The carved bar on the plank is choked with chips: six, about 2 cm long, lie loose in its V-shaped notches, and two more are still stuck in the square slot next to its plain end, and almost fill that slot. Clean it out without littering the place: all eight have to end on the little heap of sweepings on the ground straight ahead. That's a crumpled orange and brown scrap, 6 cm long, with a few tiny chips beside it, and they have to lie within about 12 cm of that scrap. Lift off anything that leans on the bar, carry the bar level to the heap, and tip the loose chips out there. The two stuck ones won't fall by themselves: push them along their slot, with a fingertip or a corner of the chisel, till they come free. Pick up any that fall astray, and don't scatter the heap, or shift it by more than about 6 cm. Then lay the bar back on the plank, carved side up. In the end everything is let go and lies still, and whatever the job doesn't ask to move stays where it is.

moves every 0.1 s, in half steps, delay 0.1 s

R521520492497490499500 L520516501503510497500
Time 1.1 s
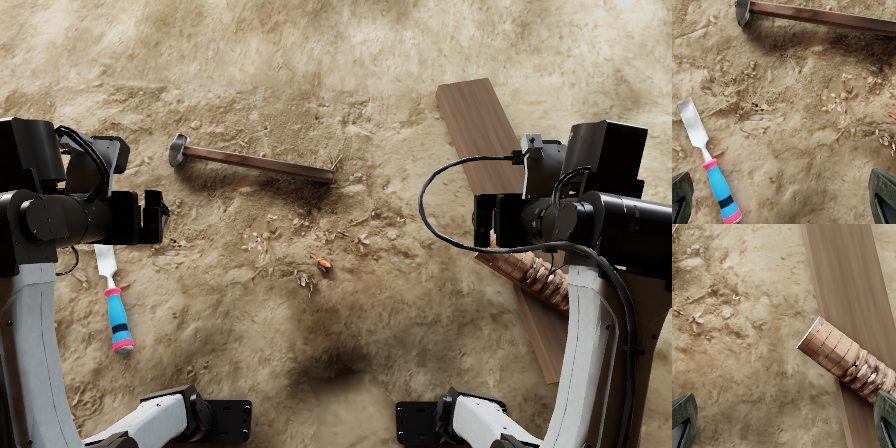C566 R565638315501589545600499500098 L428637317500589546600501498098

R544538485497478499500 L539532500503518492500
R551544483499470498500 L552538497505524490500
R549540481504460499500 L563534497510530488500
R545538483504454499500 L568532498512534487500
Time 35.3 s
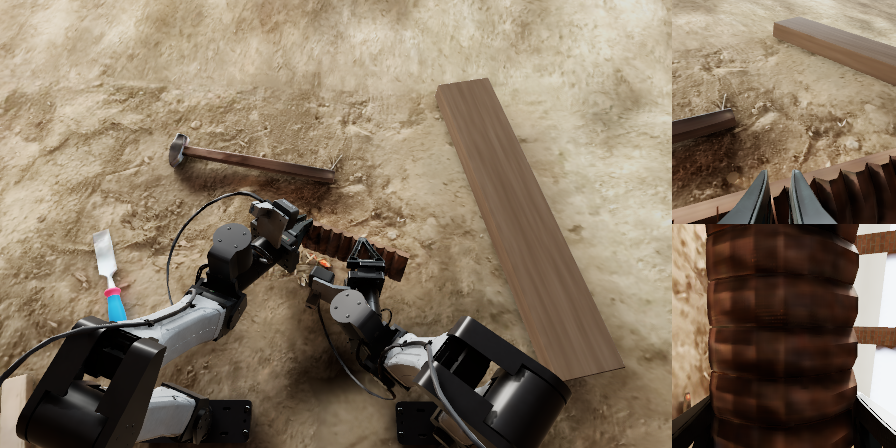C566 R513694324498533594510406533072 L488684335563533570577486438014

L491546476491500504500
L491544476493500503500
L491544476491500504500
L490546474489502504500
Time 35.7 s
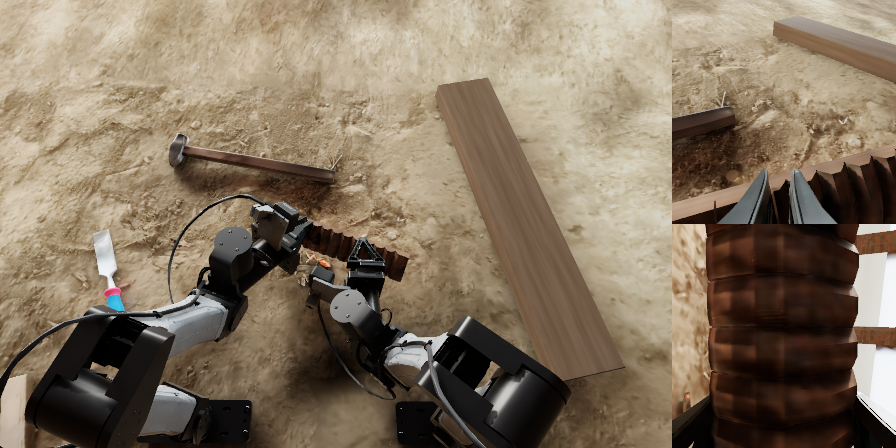C566 R514694324498533594510406533072 L488686335563532570577486437014

L490546474489500504500
L489548472489500504500
L488548475487500505500
L488544475487500505500
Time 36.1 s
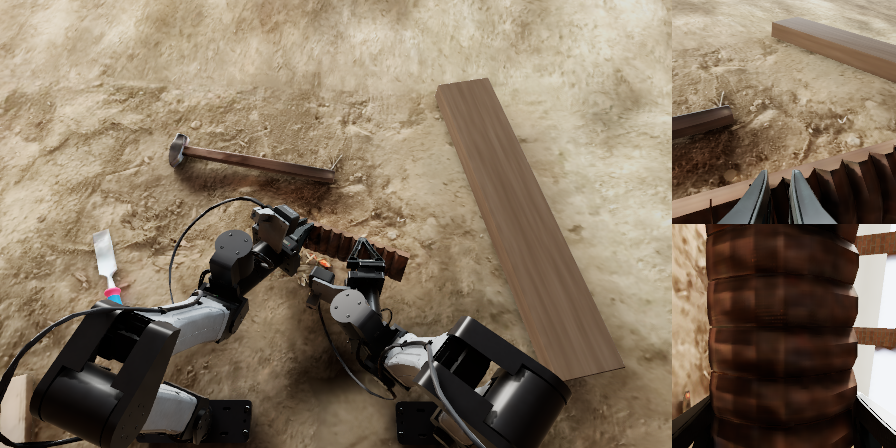C566 R514695324498533594509406533072 L489687335564531571576487437014

L489542476487500505500
L489542476487500505500
L487542477487500505500
L487542477487500505500
L491536478489500504500
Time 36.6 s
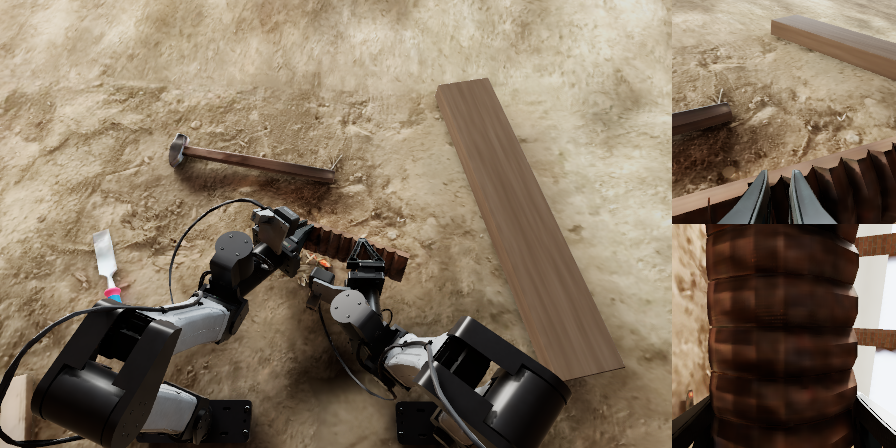C566 R513695323498534594508406534072 L488688334564532570577486437014

R501492504 L493532481491500504500
R502490506503506503490 L494526485491502504500
R502488506504506505490 L496518491493502503500
R502488506504506505490 L497516493494502502500
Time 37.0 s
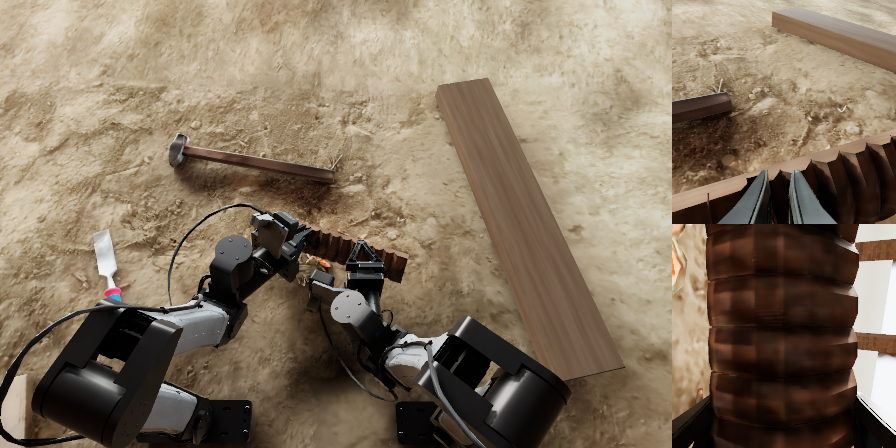C566 R513696323497536593506407536072 L488690333563534570577486438013

R502488506504506505490 L498512494
R502488506504506505490 L498512494
R500488506504506505490 L496512495
R500488506504504505490 L496512495
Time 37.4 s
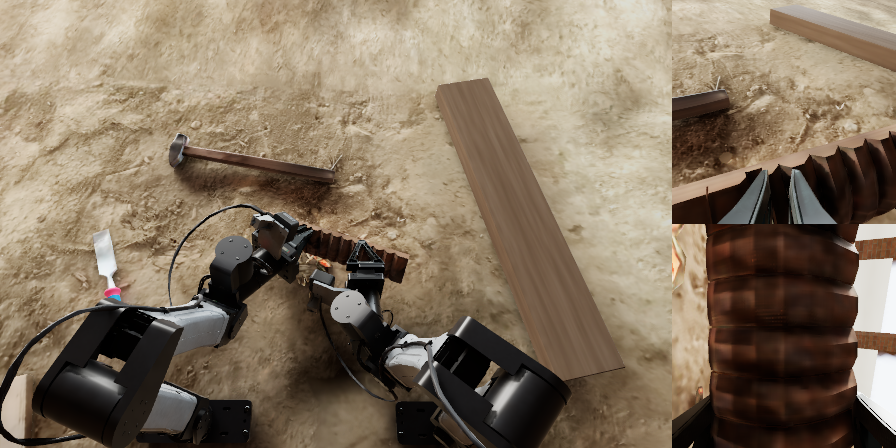C566 R514696323497536593507407536072 L488690332564534569576485437013

R498488505504504505490 L497510497
R493492505 L494506502
R488494502 L494500507
R487502499497492499490 L495490510
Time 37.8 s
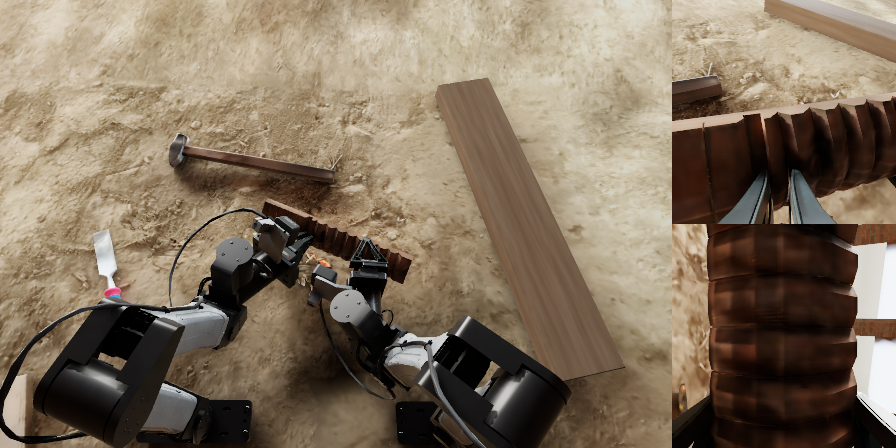C566 R515694324502533594511406532072 L488693330565537567575483436013

R487504499497490499490 L497490510
R487504499497490499490 L497488510
R487504499497490499490 L497490510
R487504499497490499490 L495492504
R489504498497492499490 L492496497
R490504497497494499490 L493500492
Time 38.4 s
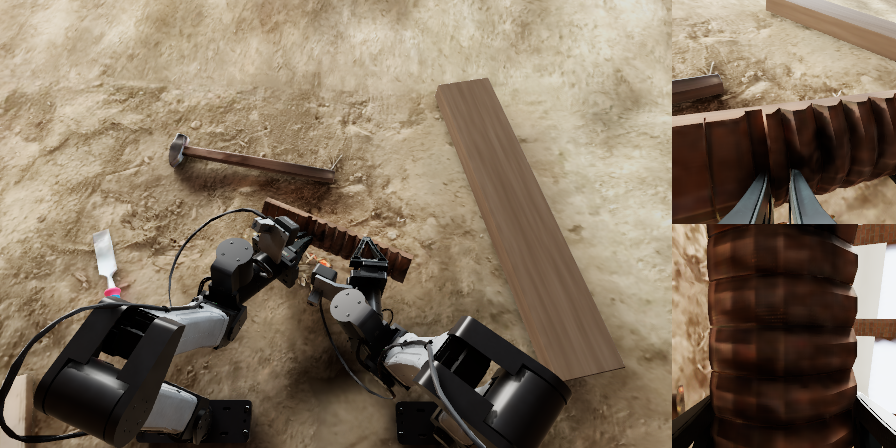C566 R515694324502533594511406532072 L488693330564538567576483437013

R495502498 L492504490
L496508491
L499512492
L499516492
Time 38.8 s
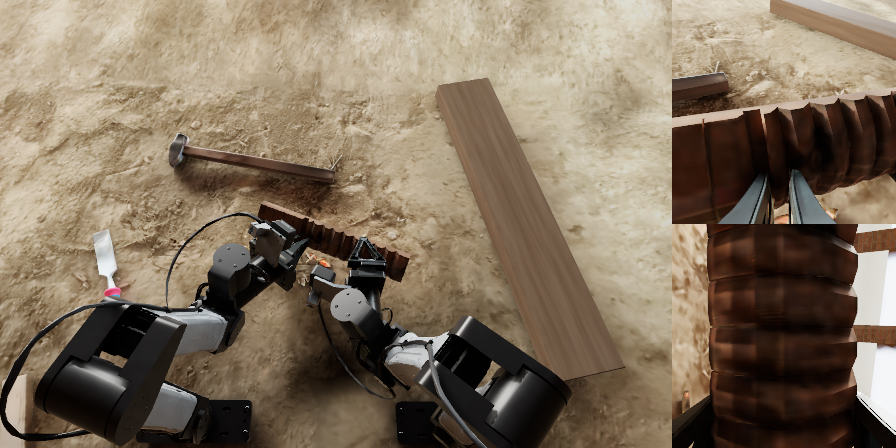C566 R514695324499534594510406534072 L486694329563536569577484438013

L501518491
L501520491
R503496501 L498522490
R503496501 L498526488
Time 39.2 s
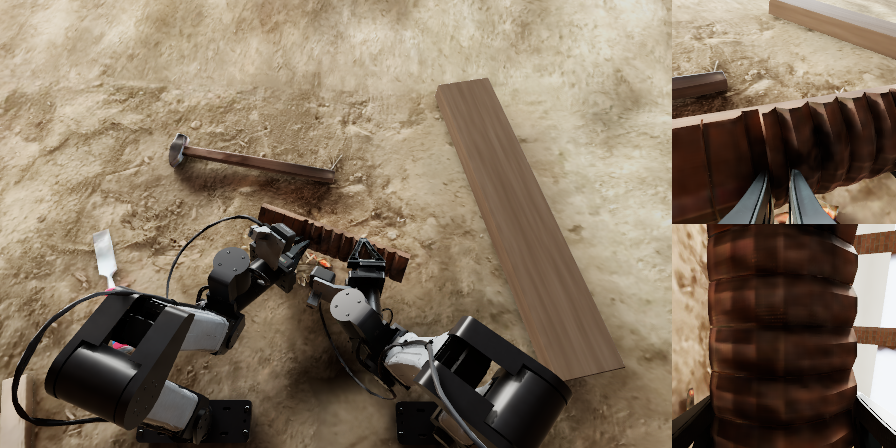C566 R514695324499535594508407535072 L486695329564534569576485437013

R501494502 L498528488
R503494501 L497532486494500502500
R501494502 L496536484493500503500
R501494502 L495536482491500505500
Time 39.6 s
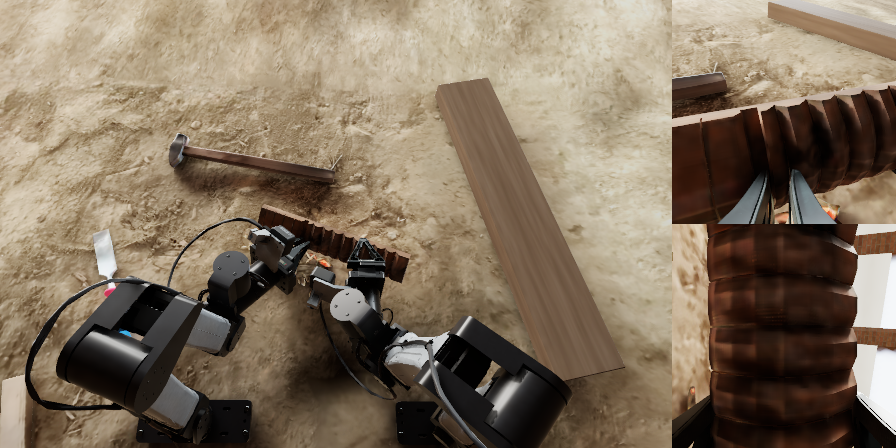C566 R514696324499535594507407535072 L486696328564532570576486436013

R501494502504502505490 L495540481490500506500
R506510498 L494514485493500503500
R517538487488500481490 L497488493498500501500
R518544487488500479490 L495474493498500501500
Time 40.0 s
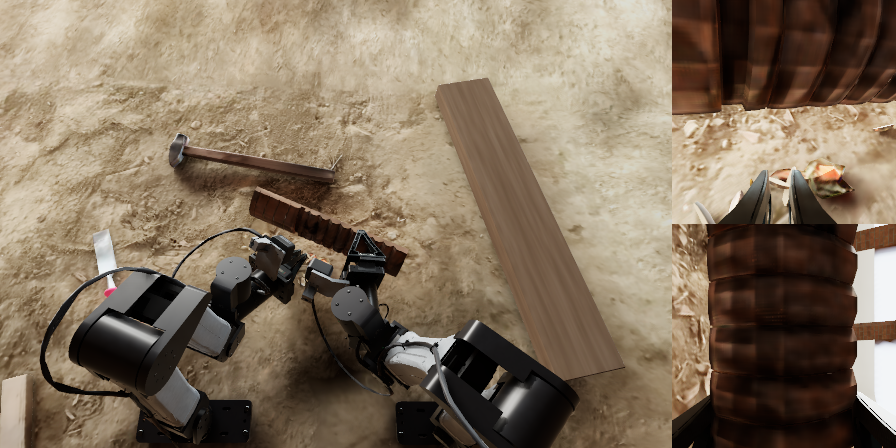C566 R512690326497529596519406529072 L484705324561543566578482439013

R515534488491500482490 L494458500504498499500
R512526491495500487490 L493452505506498498500
R512520491496498489490 L490454506503496497500
R509514495497500493490 L486450509503496497500
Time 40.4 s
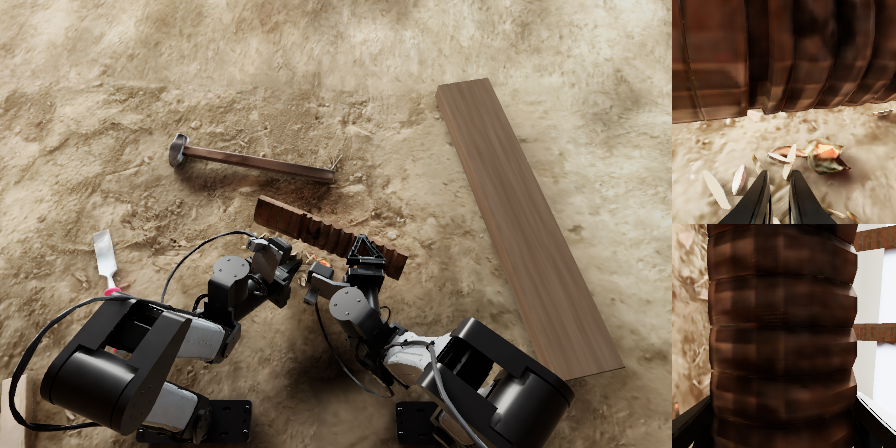C566 R513693325499532595513406532072 L482705322559550564579480442013

R504504499 L495450515509498495500
L503452520514500492500
L509460518513502495500
L509462518513502495500
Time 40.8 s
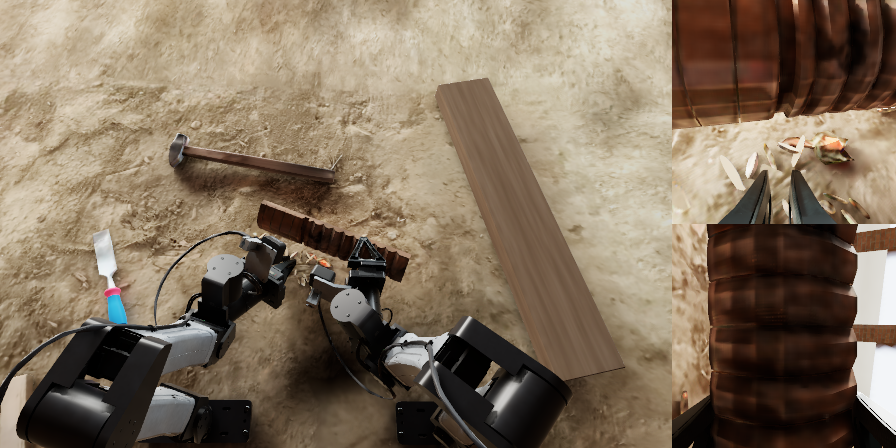C566 R514694324499533594510406533072 L479703321556552564581480445013

L511462517513502495500
L511460517513502495500
L511464517513502495500
L510472515509502495500
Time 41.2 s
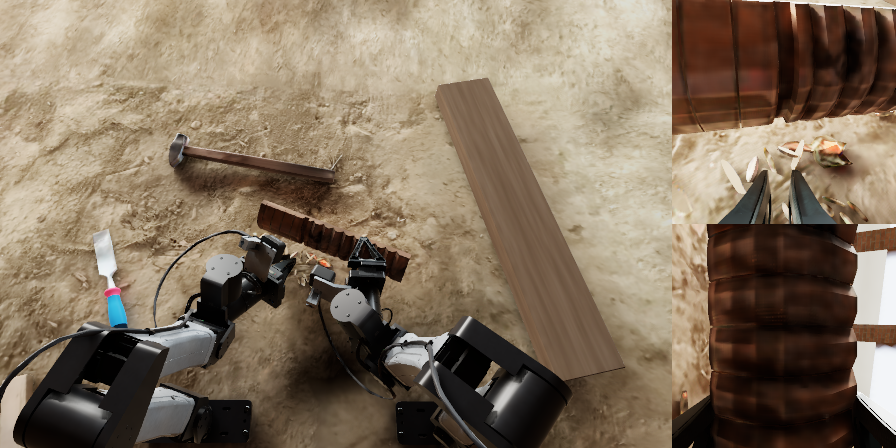C566 R514694324499533594510406533072 L479702322557550565581480445013

L507486508505502496500
L505492502
L504496500
hold
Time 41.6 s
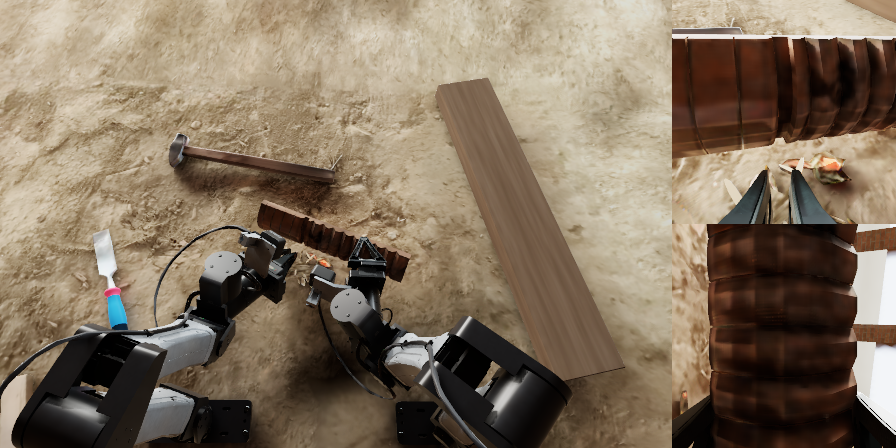C566 R514694324499533594510406533072 L480699324557547567581481444013

hold
hold
hold
hold
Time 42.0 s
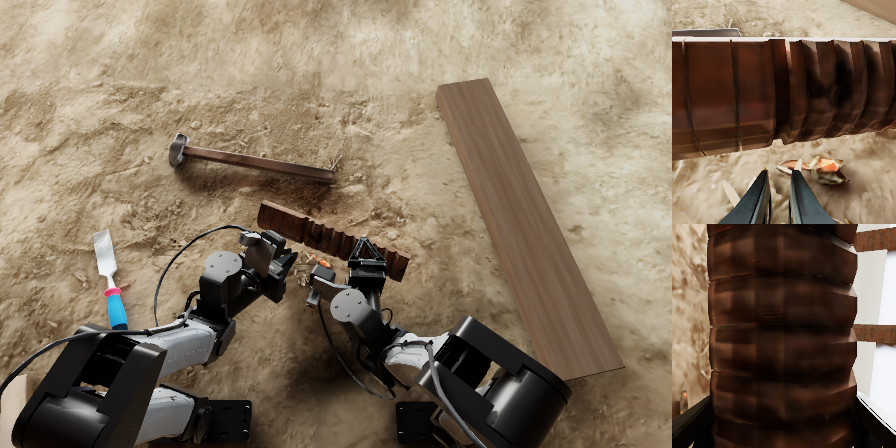C566 R514694324499533594510406533072 L480699324558547567580481443013

hold
hold
R526486494493502505490 L492492497495502508500
R551472487486502508490 L483482494487504516500
R549454488489502517490 L482468498493506515500
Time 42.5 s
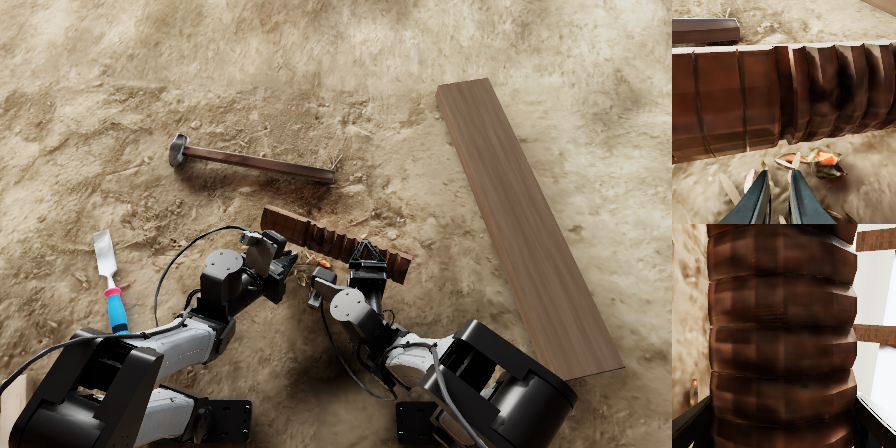C566 R517696323501538592507408538072 L479700322557553563580479444013

R550442491493504526490 L482454505500510517500
R554458486486500525490 L480466499495512521500
R549466488485500523490 L481470496497512520500
R543462490487498528490 L484468504499512520500
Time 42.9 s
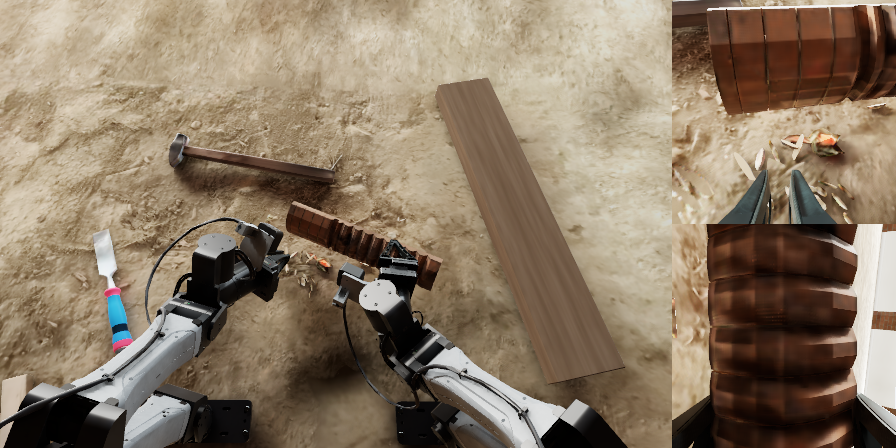C566 R530690320505547588514412546072 L476695321554563556581481444013

R545468489485496527490 L482474505495512521500
R544464492487496528490 L482478505495512521500
R539458496490494530490 L484480508495512521500
R539462496487490528490 L483486511493512522500
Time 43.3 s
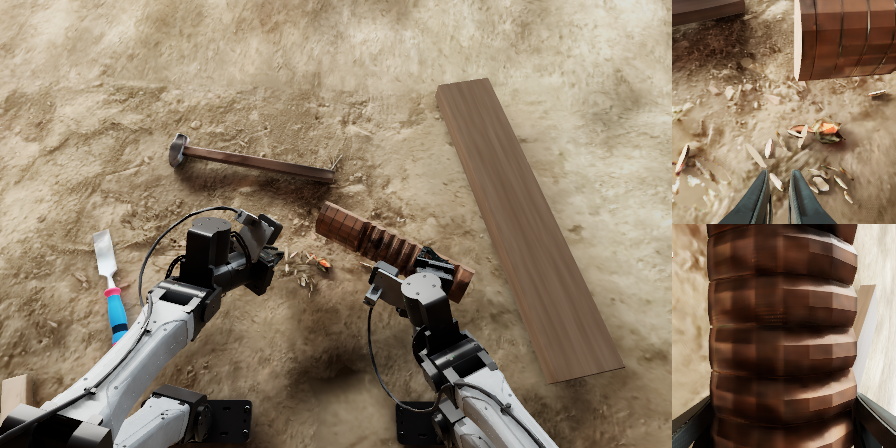C566 R543690315508559580526421556072 L474691321550571549580485441013

R544468492485488527490 L482492513492512524500
R542470492487486527490 L479502517490512525500
R538468494488482526490 L477508519489512528500
R536466495488480526490 L476510522489510528500
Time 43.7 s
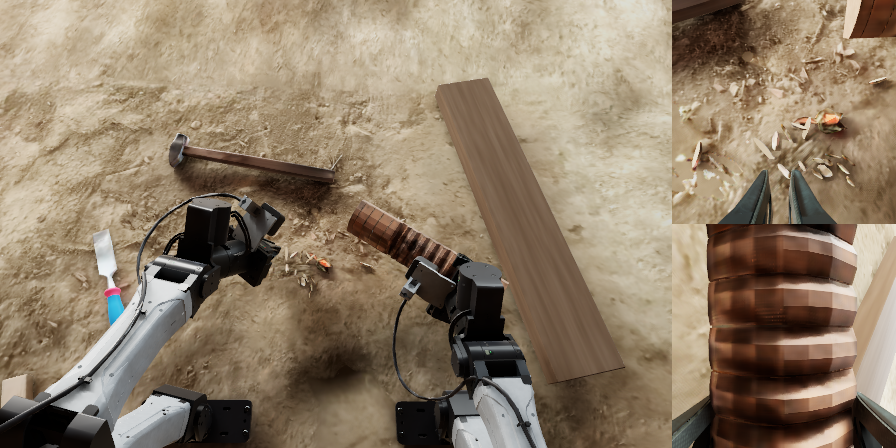C566 R558690311508571570540434563072 L472688323546579541577487438013

R539468496488478526490 L477512524489510528505
R540472498490478525490 L475514525487510528505
R542472499492478524490 L475516525487510528500
R543472501494478524490 L475518525487510528500
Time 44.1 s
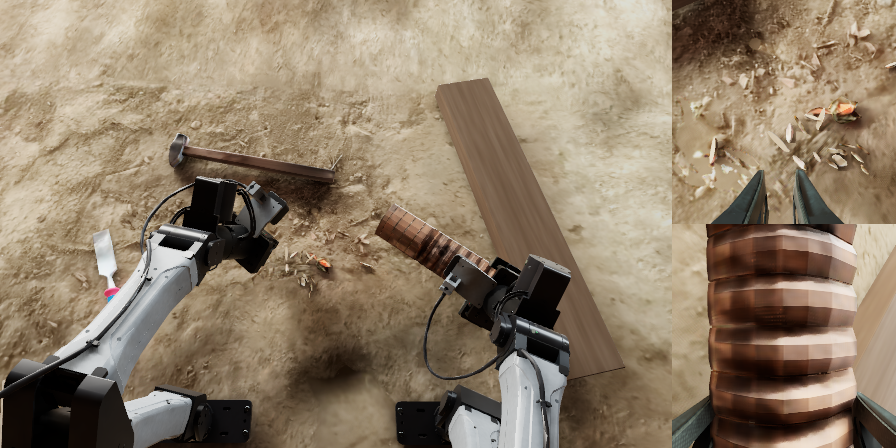C566 R571690307502582557551450570072 L471688326539586532575490435017

R548472501494478524490 L474516523485510529500
R552472502495480521490 L474516523485512529500
R556474502497482520490 L474518523487512528505
R559476503497486520490 L476520520487512528505
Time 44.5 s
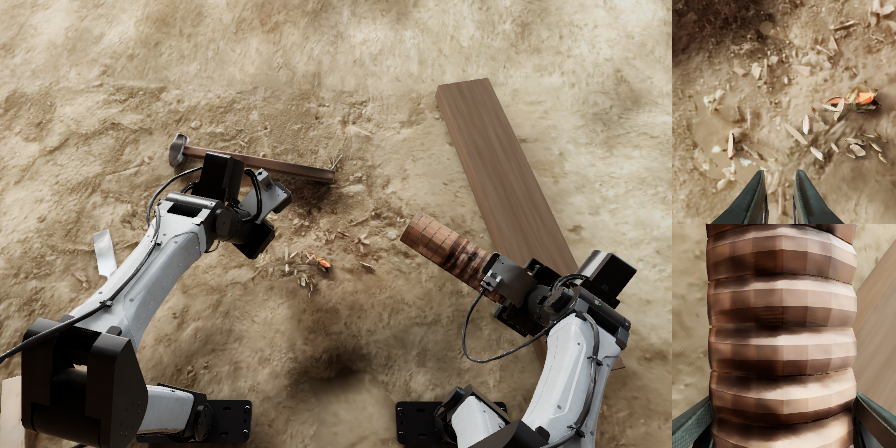C566 R584689303494590544556467576072 L469689330530593523573493432019

R561478502495488521490 L475520518485512529500
R565480501495490521490 L477522517485512527500
R568484498495492521490 L480524516487512527500
R571486494493494520490 L481526512487512527500
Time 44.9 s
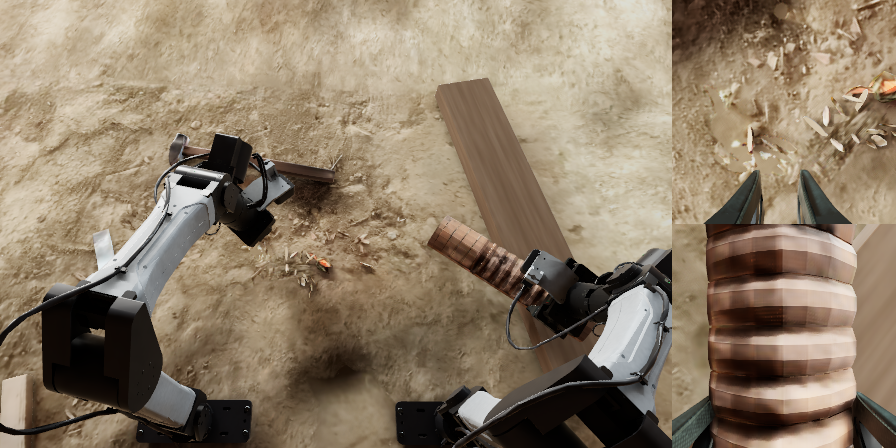C566 R597688300485593533560482578072 L466690334521597515571496430022

R570494492493496520490 L480532510486512525500
R568500493492496518490 L479536508486512525500
R554502494495496515490 L484534504487512522500
R539512496499496513490 L485536499486512520500
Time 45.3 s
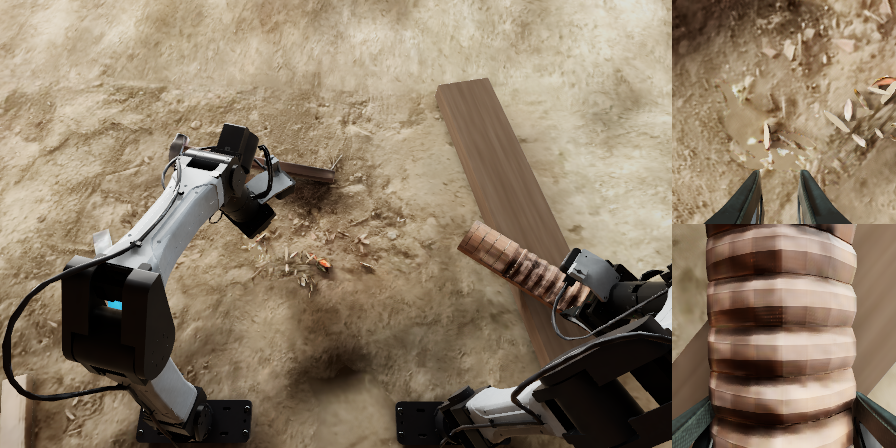C566 R611689298479595523562495578072 L464694337512599508570498428022

R527516498502496512490 L487536499488512520500
R519518499505496513490 L486536497487510518500
R507512502507496512490 L489530494489510515500
R501510504511496511490 L491528493491508514500
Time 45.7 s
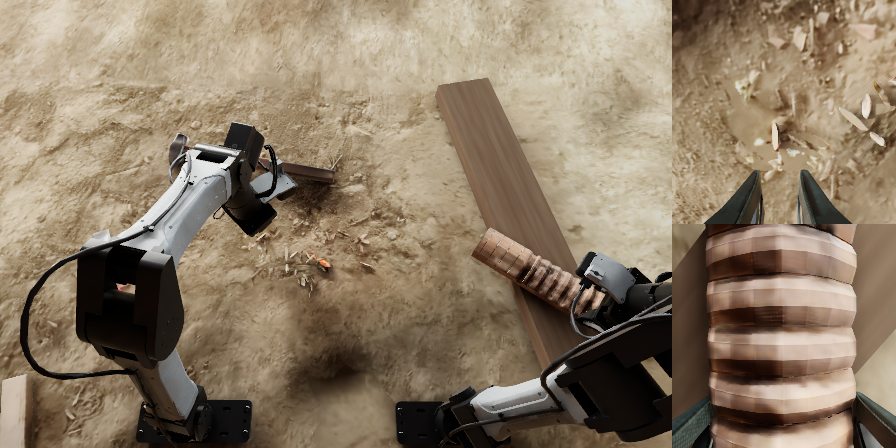C566 R618692296477596518562500578072 L462697338507600504568498427022

R501512502510498509490 L492526495492508514500
R503516501508498510490 L491526493492508514500
R502518499508498510490 L491526493490508512500
R504520499505498509490 L491526493492508512500
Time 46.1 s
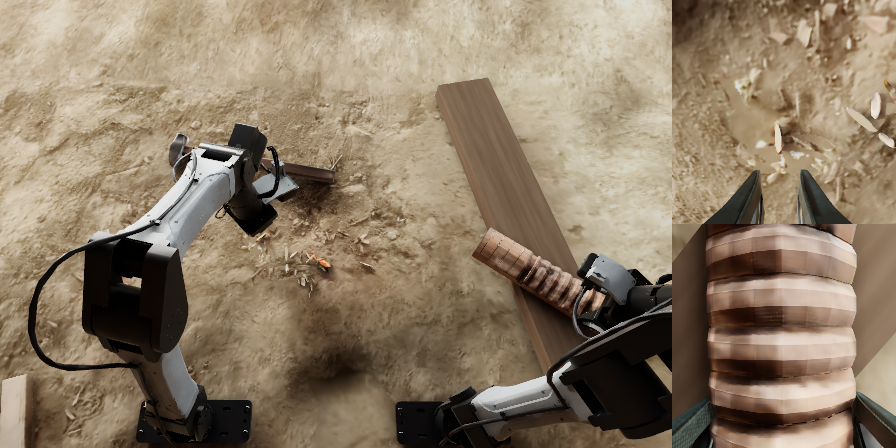C566 R618694296475595519562500579072 L462699339504600502568499426022

R506522498505498507490 L493526492492508512500
R506522498505500507490 L492526490490508512500
R504518499502500506490 L494522490491508510500
R502516495502502506490 L494518490493508509500
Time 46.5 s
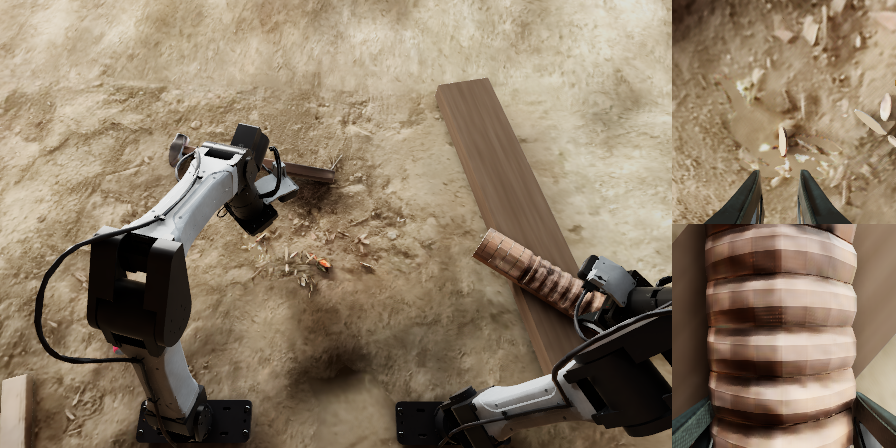C566 R619695297474594521561499580072 L462701339502600501567499426022

R500512496500502506490 L494514490493508509500
R500512496500502506490 L495514487493508509500
R500512494500502506490 L496514489495508508500
R500512496500502506490 L496514489492508507500
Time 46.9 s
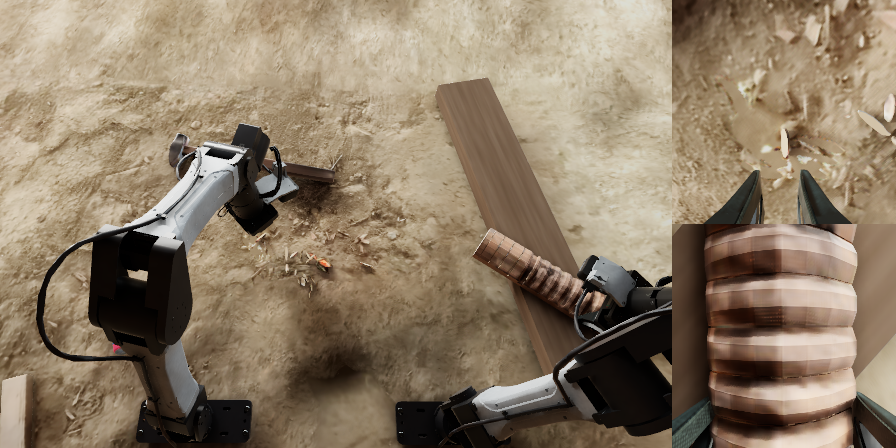C566 R619696297473594522560499580072 L461702339501600501566500425022

R500510496500502506490 L496514489494506507500
R500508496 L496510495495504504500
R501504497 L497502499
L499502498
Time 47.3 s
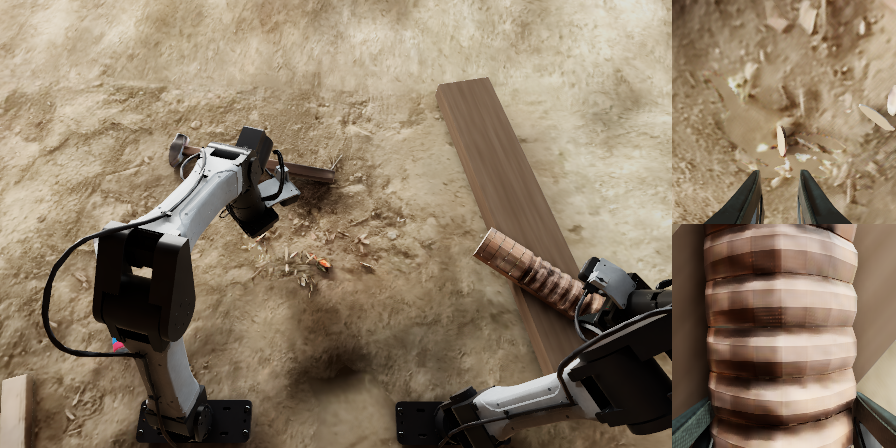C566 R619697296471593522561500579072 L461703338498600498564499423022

hold
hold
hold
R500500500500500500521 L500510500
R500500500500500500521 L500522500
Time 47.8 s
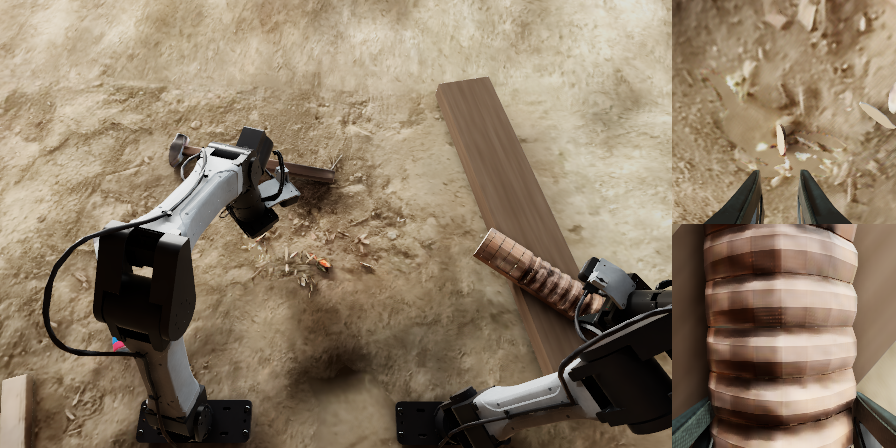C566 R619697296471593522562501579074 L461703338498600498564499423022

R498474501500500500520 L500532494
R491450499501500502505 L498542490498498501500
R493424503503502501500 L495544482
R497412508504504499500 L495540481494498502500
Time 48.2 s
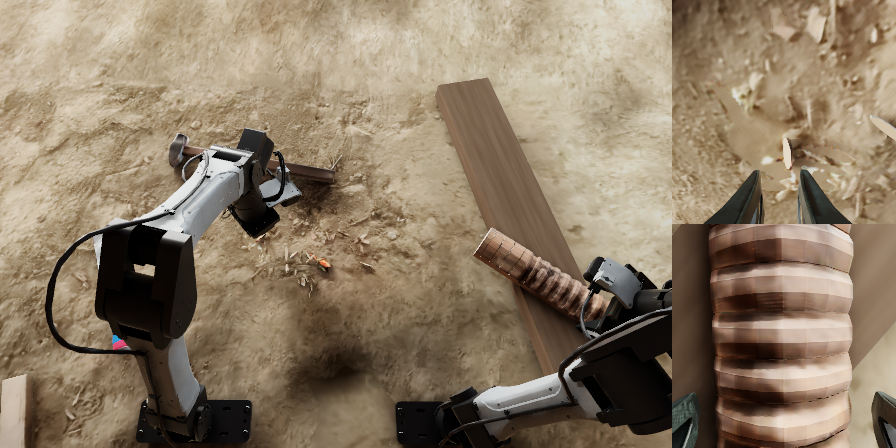C566 R620694295471594520562502579096 L461706340499600500564501423022

R497418510505506496500 L495532481494498502500
R495424508507508495500 L495526482
R490430506507508497500 L496524484
R490432506507508495500 L496522484
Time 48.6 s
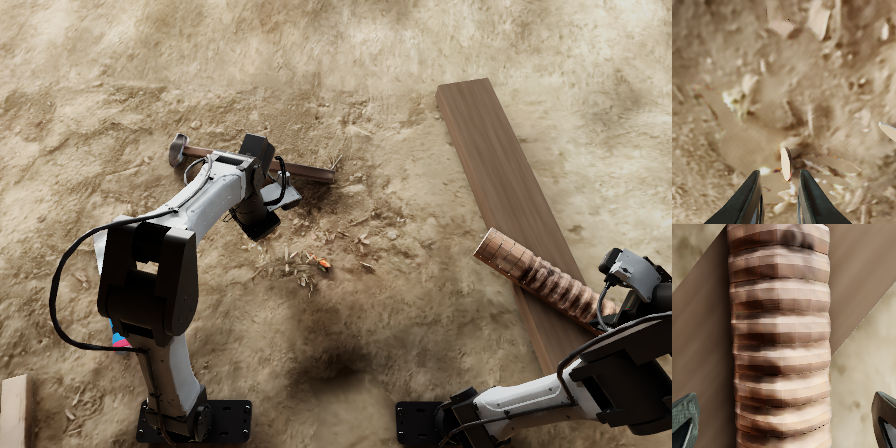C566 R621685295471594520563503578096 L461709339498600499564501423022

R490436508507506495500 L497522482
R488442509507506497500 L497522482
R488448509507506497500 L495520482
R488452509507504497500 L496520484
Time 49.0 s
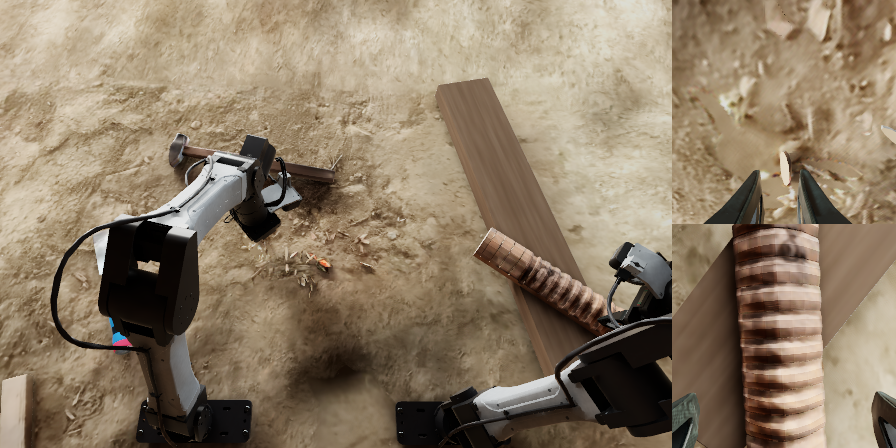C566 R622679295472594520565503576096 L461710339498600499564501423022

R486454509507504497500 L496518484
R486460508507504497500 L496518484
R486466508506504498500 L496522484
R484468508506504500500 L496526484
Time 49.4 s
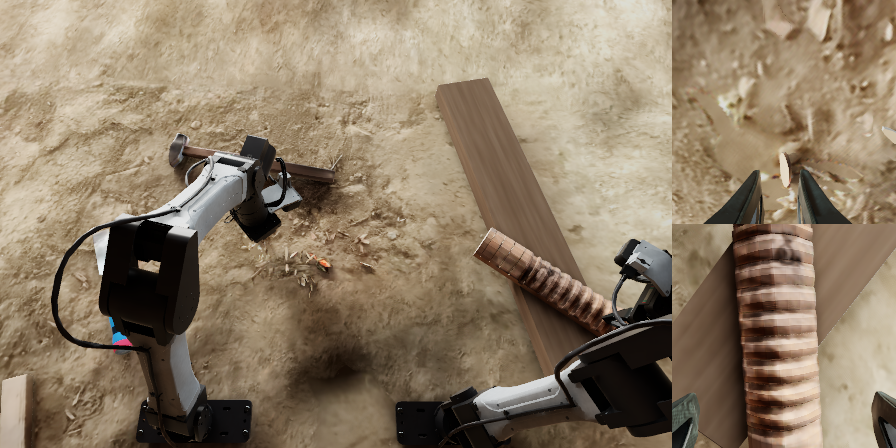C566 R622676295473594521566502575096 L461710339498600499564500423022

R486470508507502497500 L497522486
R485474506508502499500 L496516489
R483474506506502500500 L496512491
R486476508506502500500 L496510491
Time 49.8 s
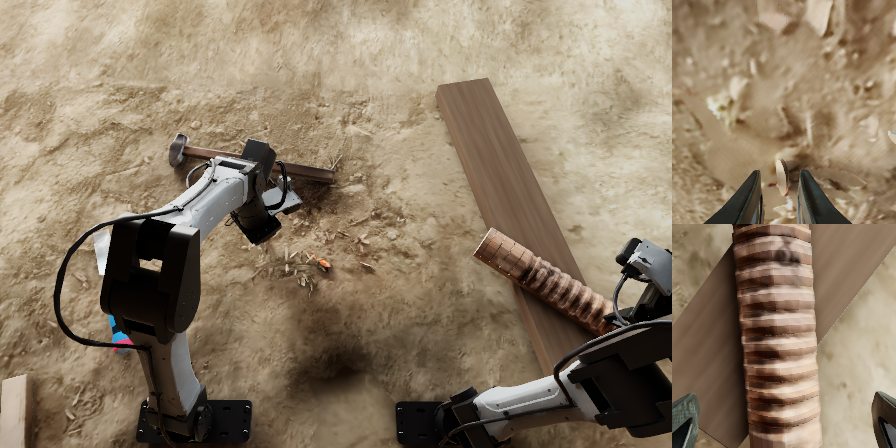C566 R622675295474594521566502575096 L461712338498600498564500423022

R488484509 L496510491
R492492507 L496510491
R494498507 L497508493
R495502504 L498504494
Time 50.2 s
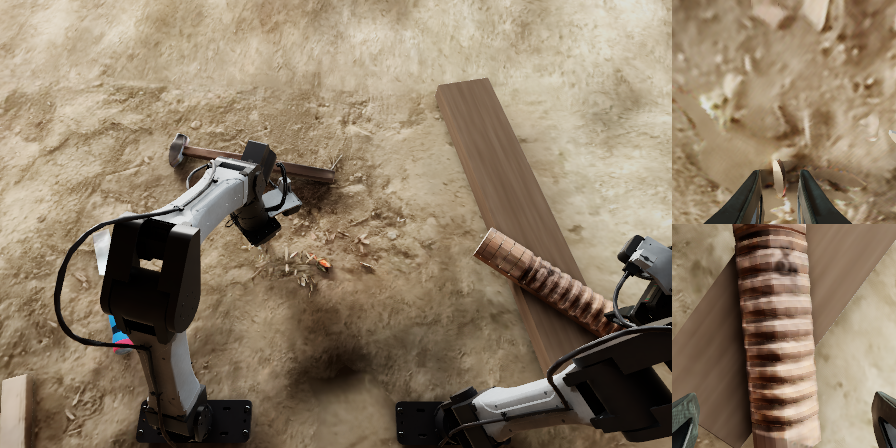C566 R621672296475594524567500574096 L461713337498600498564500423022

R496502501
hold
hold
hold
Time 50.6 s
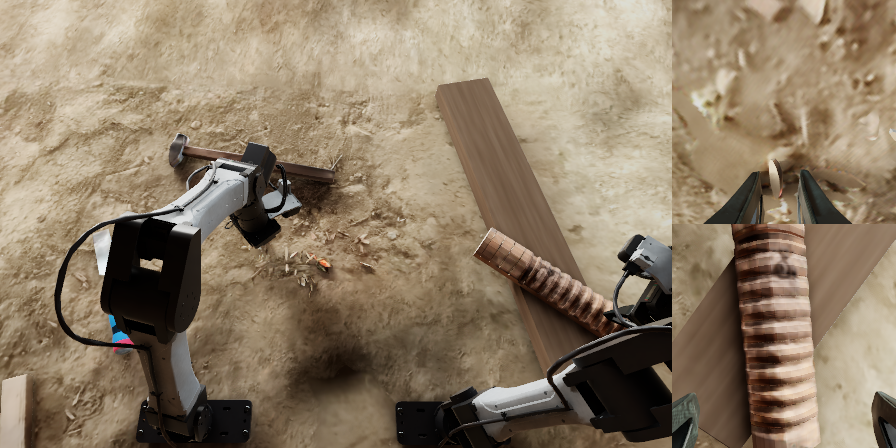C566 R621672296474594524567499574096 L461714337498600497564499423022

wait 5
L500500500
hold
hold
hold
L500508500500500500484
L500510500500500500484
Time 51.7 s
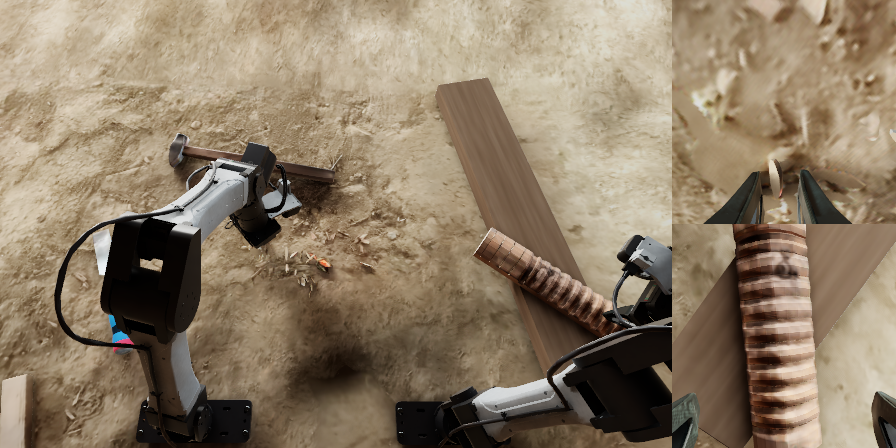C566 R621672296474593524567500574096 L460714337497600498564500423017

L502508495497500499494
L502508495
L502508495
L502508495
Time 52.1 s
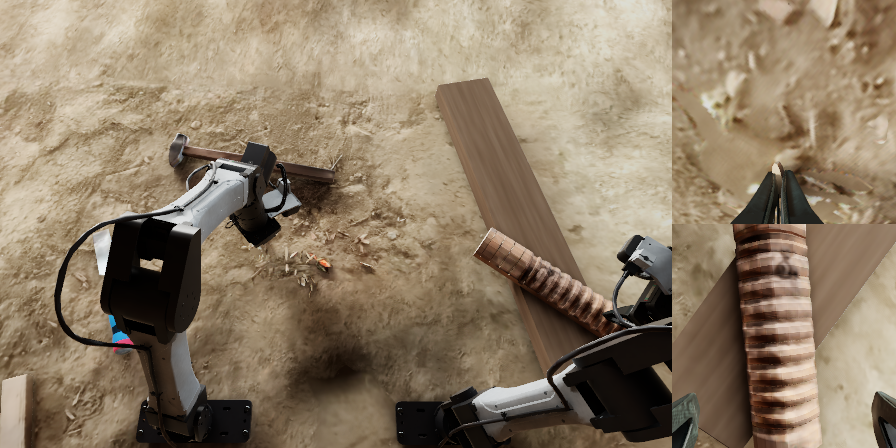C566 R621672296474593524567500574096 L460714338497600499564501423005

L502512495497500497506
L502512495
L502512495
L503510492
L503510492
L504510494
L500500500500500500500
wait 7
L506478500
L512454498
L530440499
L549428509507500497500
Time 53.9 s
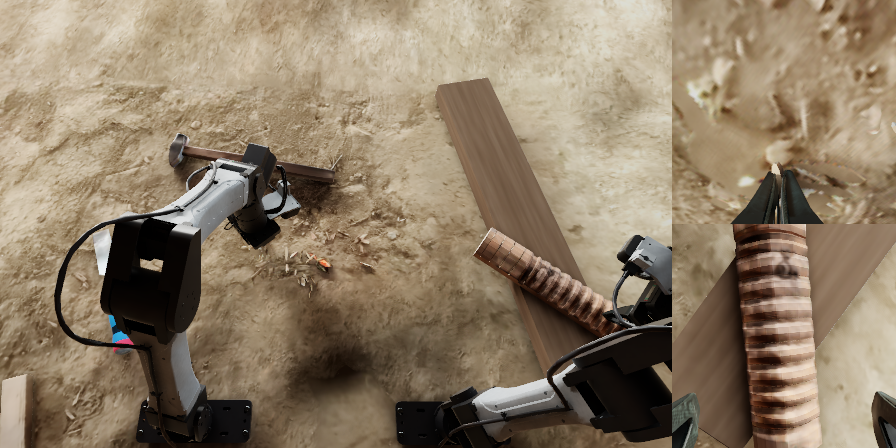C566 R621672296474593524567500574096 L460713335495600494565499424005

L574430521513500495500
L585440515513498495500
L574452514511496496500
L576462509509496495500
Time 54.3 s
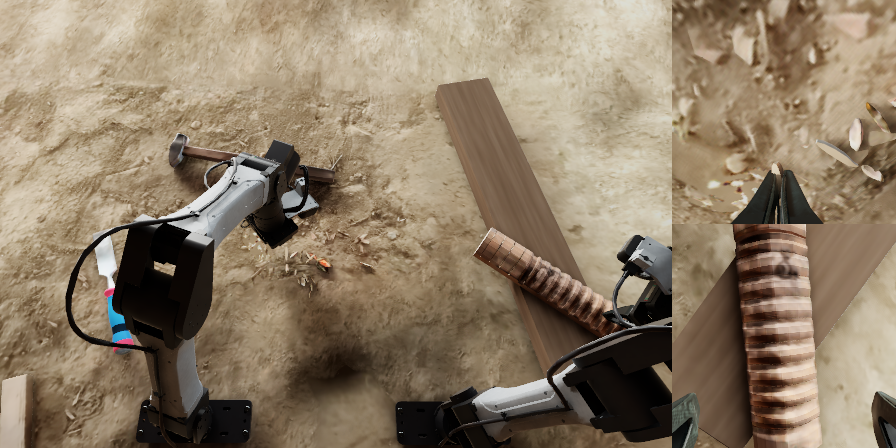C566 R621672296474593524567500574096 L471708334495600495563499422005

L578470507507494495500
L572478504505494496500
L565494503503496497500
L553504503
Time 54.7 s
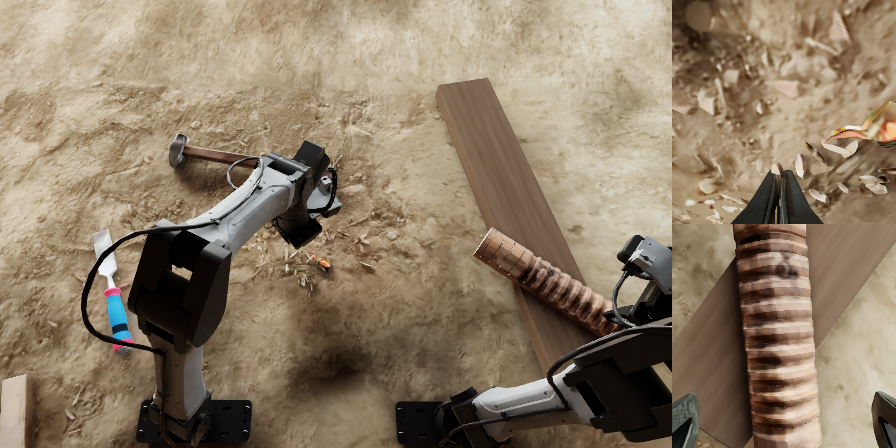C566 R621672296474593524567500574096 L482706333496600498563501422005

L545504504
L535498508
L531498514502498495500
L526500518504498494500
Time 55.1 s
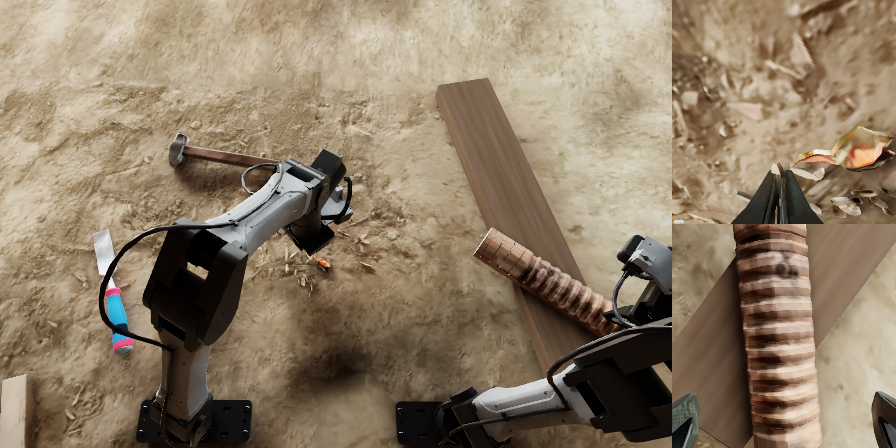C566 R621672296474594524567500574096 L486709331495600496564500423005

L525504516504498494500
L524504512504500494500
L523504509
L519508505
